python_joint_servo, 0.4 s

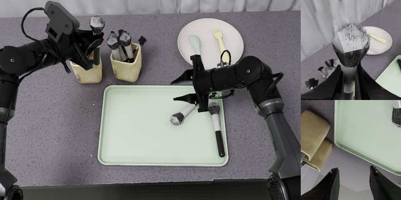R joints 10 111 -104 46 70 73, 424 -67 137, 20 71 -68, -91 -13 -40, 36. L joints -2 103 -113 -48 57 56, 484 140 283, 65 -63 -42, -72 -69 -8, 18. Camera 8 -2 857, 47 1 -88, 1 -100 -1
right.servo_j([0.169, 1.932, -1.813, 0.801, 1.218, 1.271])
right.gripper.move(0.036)
left.servo_j([-0.030, 1.799, -1.977, -0.832, 0.998, 0.984])
left.gripper.move(0.018)

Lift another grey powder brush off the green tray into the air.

right.servo_j([0.269, 1.995, -1.890, 0.251, 1.197, 1.226])
left.servo_j([-0.019, 2.014, -2.200, -0.562, 0.753, 0.569])
left.gripper.move(0.000)
